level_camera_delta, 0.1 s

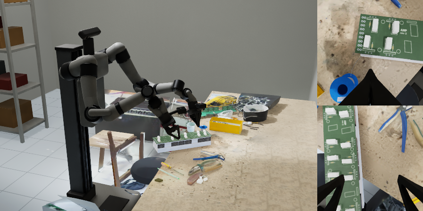R 86 724 1573, 51 85 11, 22 0 -98, 88. L 221 760 1764, 22 83 -51, -91 -1 -40, 0. Camera 833, 0 34 94, 100 0 0

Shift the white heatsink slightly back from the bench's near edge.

R503499515500495500502 L500500500
